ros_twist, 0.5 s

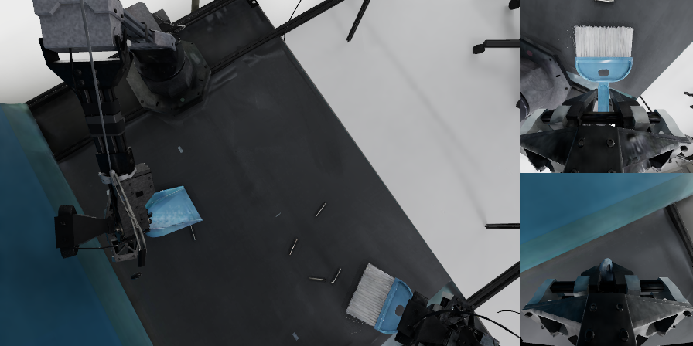R 288 -176 66, 46 -27 -85, -41 -91 7, 4. L -177 357 97, 3 -5 -100, -87 -50 0, 24. Camera 11 9 792, -10 -15 -98, -85 53 0

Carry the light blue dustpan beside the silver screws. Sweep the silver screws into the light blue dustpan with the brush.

right_twist: {linear: {x: 0.012, y: 0.004, z: -0.002}, angular: {x: 0.00, y: 0.00, z: -0.09}}
right_gripper: {position: 0.000}
left_twist: {linear: {x: 0.000, y: 0.000, z: 0.000}, angular: {x: 0.00, y: 0.00, z: 0.00}}
left_gripper: {position: 0.000}
